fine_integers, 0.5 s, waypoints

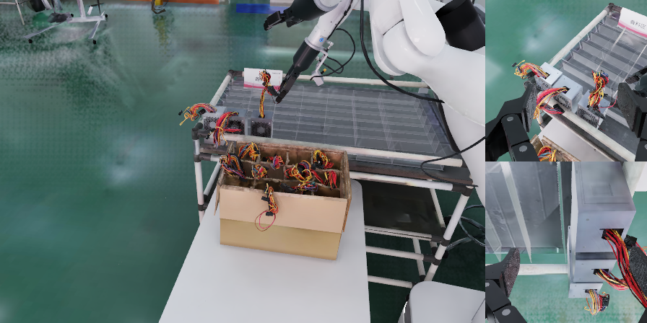R 571 -340 355, 47 6 -88, -10 99 1, 92. L 546 -100 699, 58 -64 -51, -74 -67 0, 70. Camera 340 1029 1028, 21 -79 -58, -96 -26 0
57083,-34048,35526,-1314,26493,513,9204,54577,-9955,69948,22150,-9863,12726,7028

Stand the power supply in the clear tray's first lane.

56737,-35679,36387,-1239,26517,568,9214,54575,-9953,69932,22156,-9866,12719,7012
